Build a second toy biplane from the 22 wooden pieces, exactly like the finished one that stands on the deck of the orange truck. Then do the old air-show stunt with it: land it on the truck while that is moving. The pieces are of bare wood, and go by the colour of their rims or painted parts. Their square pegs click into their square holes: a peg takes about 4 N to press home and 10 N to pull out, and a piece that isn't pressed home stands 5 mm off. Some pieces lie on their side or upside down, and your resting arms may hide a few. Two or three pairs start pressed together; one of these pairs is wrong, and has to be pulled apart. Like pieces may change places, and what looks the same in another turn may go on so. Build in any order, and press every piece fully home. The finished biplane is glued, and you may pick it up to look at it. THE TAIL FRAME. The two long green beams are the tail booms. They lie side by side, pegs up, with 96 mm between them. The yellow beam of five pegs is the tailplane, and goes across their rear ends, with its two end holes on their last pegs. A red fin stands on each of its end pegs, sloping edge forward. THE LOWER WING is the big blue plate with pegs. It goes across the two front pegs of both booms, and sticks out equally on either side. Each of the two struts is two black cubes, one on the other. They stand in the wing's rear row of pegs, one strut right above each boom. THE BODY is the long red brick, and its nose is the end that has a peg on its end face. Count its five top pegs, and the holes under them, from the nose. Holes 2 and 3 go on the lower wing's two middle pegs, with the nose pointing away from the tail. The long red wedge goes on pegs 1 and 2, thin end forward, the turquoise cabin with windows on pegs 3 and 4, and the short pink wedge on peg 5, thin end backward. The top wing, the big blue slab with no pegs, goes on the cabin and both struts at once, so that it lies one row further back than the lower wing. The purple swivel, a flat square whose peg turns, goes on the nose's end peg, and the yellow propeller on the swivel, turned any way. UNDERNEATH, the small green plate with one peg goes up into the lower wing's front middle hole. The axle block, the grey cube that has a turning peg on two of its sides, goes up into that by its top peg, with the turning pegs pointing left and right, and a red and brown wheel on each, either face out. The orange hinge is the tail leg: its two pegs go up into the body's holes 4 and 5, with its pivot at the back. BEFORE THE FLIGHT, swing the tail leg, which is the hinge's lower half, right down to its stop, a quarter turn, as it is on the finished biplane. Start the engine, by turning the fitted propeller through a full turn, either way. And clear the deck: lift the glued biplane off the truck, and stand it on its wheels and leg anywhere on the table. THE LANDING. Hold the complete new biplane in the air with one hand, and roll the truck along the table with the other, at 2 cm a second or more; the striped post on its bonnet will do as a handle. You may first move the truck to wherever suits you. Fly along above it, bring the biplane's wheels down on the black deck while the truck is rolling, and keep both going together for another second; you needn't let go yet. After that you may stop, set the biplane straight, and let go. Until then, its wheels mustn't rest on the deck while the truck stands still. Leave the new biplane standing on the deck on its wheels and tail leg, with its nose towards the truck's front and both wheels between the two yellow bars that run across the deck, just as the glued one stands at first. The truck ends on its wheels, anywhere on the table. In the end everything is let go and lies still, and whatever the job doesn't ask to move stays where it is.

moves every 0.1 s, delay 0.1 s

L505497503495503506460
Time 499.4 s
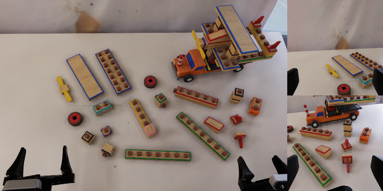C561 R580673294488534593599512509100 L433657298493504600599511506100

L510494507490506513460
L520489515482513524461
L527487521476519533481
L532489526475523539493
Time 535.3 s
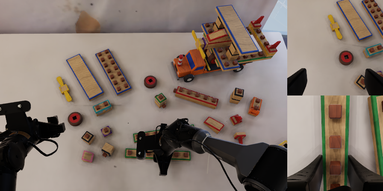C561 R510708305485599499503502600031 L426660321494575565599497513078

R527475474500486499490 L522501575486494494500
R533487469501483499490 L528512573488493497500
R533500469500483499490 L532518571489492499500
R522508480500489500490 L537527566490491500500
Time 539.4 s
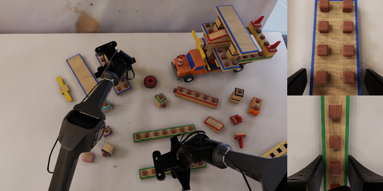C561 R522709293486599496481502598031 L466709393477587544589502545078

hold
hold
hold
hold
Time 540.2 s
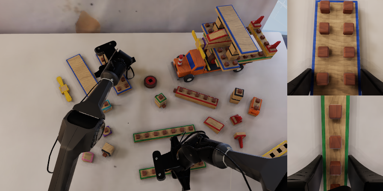C561 R522709293486599495481502598038 L466709394478587544590500545063

L500500500500500500460
L500500500500500500460
hold
hold
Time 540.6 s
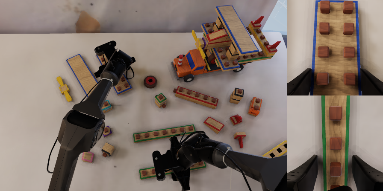C561 R522709293485599495481502598046 L466709394478587544590500545063

R502487501
R504474503500501500500
R502466525500506502500
R500463547499511504500
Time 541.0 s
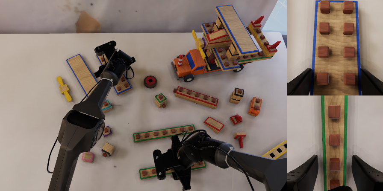C561 R523705294485599496482502598046 L466709394478587544590500545063

R502469565500515505500
R505477571499516505500
R512484571499516505500 L502486499
R515486570499515505500 L505471498
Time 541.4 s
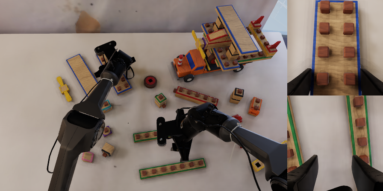C561 R523696316480598500499500600046 L466709394478587544590500545063

R522487569499515506500 L523454489503501498490
R526487567500514506500 L541441481505502496490
R533488564500514506500 L556439470506503495490
R537488562501513506500 L565442461506504494490
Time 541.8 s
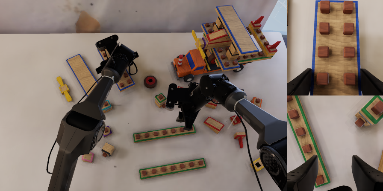C561 R531694340475597504519500598046 L472696391480586547590497544063

R538491555501511506500 L563450452505504494490
R536495549501510505500 L557456448504504495490
R521503532501506504500 L551459444503503495490
R508510518500503503500 L549461441503503495490
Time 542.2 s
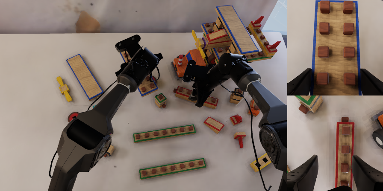C561 R544693359471595510533500594046 L494681377489585552592489538063

R499507507 L544466434502504496490
R496501503 L540471429501504496490
R496495503 L534478424500504497490
R497493504502499502500 L529484422500504497490
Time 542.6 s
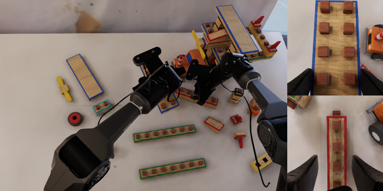C561 R546697361471595508535503594046 L510670355497585553593483532063

R497494504502499502500 L521491419499504499490
R497494503 L516497418498504500490
R498495502 L508505418498504502490
R499497502 L501511418497504503490
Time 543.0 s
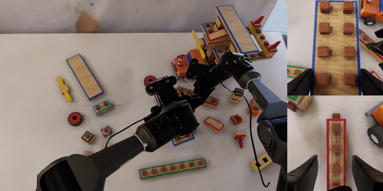C561 R545696361470595508534503594046 L519668328502586551594481527063

R500497502 L490518419498504506490
R500498501 L483522422498505507490
L473527427499505510490
L467530431500505511490
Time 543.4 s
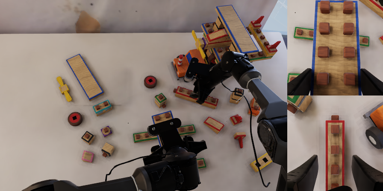C561 R545695362469595509534502594046 L517675300501588547597487521063

L463534453502504512490
L463537474503503511490
L474528498503502507490
L485519512503501503490
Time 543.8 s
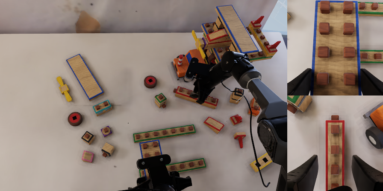C561 R545695362469595509534502594046 L506687284493588546599500516063

L495508512
L497502509
L497501505
L496501504
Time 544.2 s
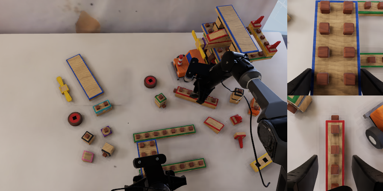C561 R545695362469595509534502594046 L504690286493588547599500514063

L496500504
L496501503
L496500503
L496501502
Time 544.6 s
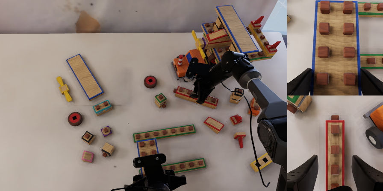C561 R545695362469595509534502594046 L504690286493587548599500514063

L497500501
L498500500
hold
hold
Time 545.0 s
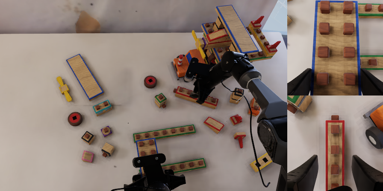C561 R545695362469595509534502594046 L504690287493587549599501514063

hold
hold
hold
R497510501 L499505510
R494520503 L497509520
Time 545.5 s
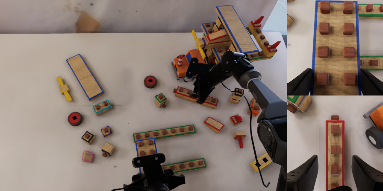C561 R545695362469595509534502594046 L503690287492587549599501515063

R491528504 L496513527500501500490
R489534503 L498514529
R490531502 L499514529500503500490
R490526501 L499514529501503500490
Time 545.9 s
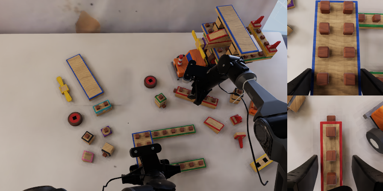C561 R543702364469595510535502594046 L501694295490587549599502517063

R493518500 L499514529501503500490
R495514500 L499514529500503499490
R497510499 L501509519500503499490
R497509499 L503504509500503499490
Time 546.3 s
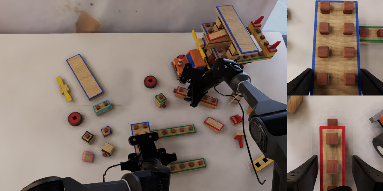C561 R541706364469595510535502594046 L499698305489586549599503516063

R497508498 L503503504
R497507498 L504505502500502498490
R498507498 L504505501
R498507498 L503505501
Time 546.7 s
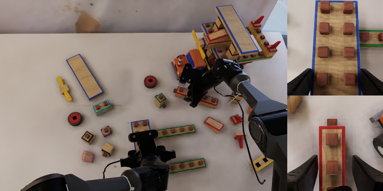C561 R541706364469595510535502594046 L499700307490586550599503515063

R498506498 L503503501
R499504498 L503501501
R499502499 L503501501
L503500501
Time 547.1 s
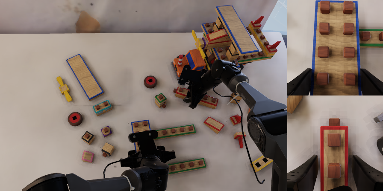C561 R541708364469595509534502594046 L499700307490586550599503514063

L503500500
L503500500
hold
hold
